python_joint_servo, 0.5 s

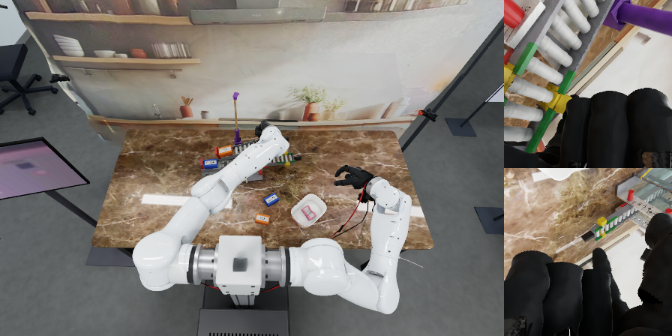R joints -104 -45 125 -103 -2 0 59, 396 -383 268, 12 93 -34, -84 28 47, 50, tips -7 -109 213, 5 -178 200, -24 -127 100, -12 -128 91, 9 -120 81. L joints 23 -108 -35 -41 89 12 -65, 613 -57 245, -1 26 -97, 99 13 2, 86, tips -71 83 200, -37 190 204, -28 125 101, -16 123 93, 2 118 87. Camera -164 -33 1264, 53 1 -85, 3 -100 0
right.servo_j([-1.819, -0.787, 2.175, -1.802, -0.039, 0.008, 1.035])
right.gripper.move(0.050)
right.move_thumb(-0.007, -0.109, 0.213)
right.move_index(0.005, -0.178, 0.200)
right.move_middle(-0.024, -0.127, 0.100)
right.move_ring(-0.012, -0.128, 0.091)
right.move_little(0.009, -0.120, 0.081)
left.servo_j([0.406, -1.876, -0.611, -0.716, 1.560, 0.208, -1.127])
left.gripper.move(0.086)
left.move_thumb(-0.071, 0.083, 0.200)
left.move_index(-0.037, 0.190, 0.204)
left.move_middle(-0.028, 0.125, 0.101)
left.move_ring(-0.016, 0.123, 0.093)
left.move_little(0.002, 0.118, 0.087)

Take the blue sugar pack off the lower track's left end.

right.gripper.move(0.049)
right.move_thumb(-0.007, -0.108, 0.213)
right.move_index(0.006, -0.177, 0.199)
left.servo_j([0.402, -1.878, -0.610, -0.713, 1.556, 0.209, -1.126])
left.gripper.move(0.096)
left.move_thumb(-0.073, 0.083, 0.199)
left.move_index(-0.054, 0.207, 0.201)
left.move_little(0.002, 0.118, 0.086)
